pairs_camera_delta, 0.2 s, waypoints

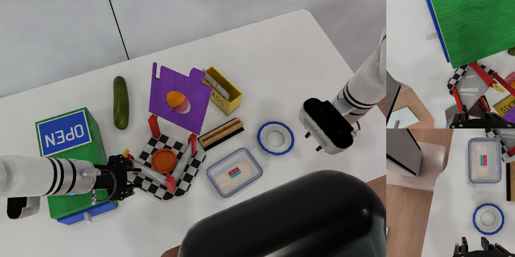R 282 25 684, 0 42 91, -52 -77 36, 33. L -124 104 627, 46 15 87, -6 -98 20, 27. Camera 767, 0 -41 -91

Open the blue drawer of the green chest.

R: position x=+0 y=+0 z=+0 rotation rx=+0.0 ry=-0.1 rz=+0.0 grip=+1 | L: position x=-19 y=+14 z=-12 rotation rx=+4.2 ry=-1.4 rz=-14.8 grip=+1
